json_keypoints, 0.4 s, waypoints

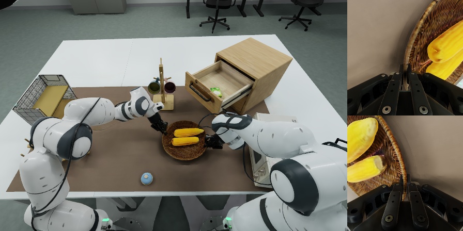R 388 -239 28, 7 52 -85, -32 -80 -51, 9. L 486 14 29, -32 -42 -85, -32 -79 52, 9. Camera -103 -59 961, 62 1 -79, -1 -100 -2
{"right": {"points": [379.3, -301.2, 130.4, 392.2, -227.9, 35.2, 383.1, -250.9, 20.6]}, "left": {"points": [524.2, 64.8, 130.9, 481.4, 2.4, 36.7, 490.5, 25.2, 21.8]}}

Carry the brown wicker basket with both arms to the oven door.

{"right": {"points": [380.7, -302.6, 130.3, 398.5, -216.3, 43.4, 379.2, -264.6, 12.5]}, "left": {"points": [525.2, 62.7, 129.4, 477.3, -12.4, 43.6, 495.7, 35.3, 12.5]}}
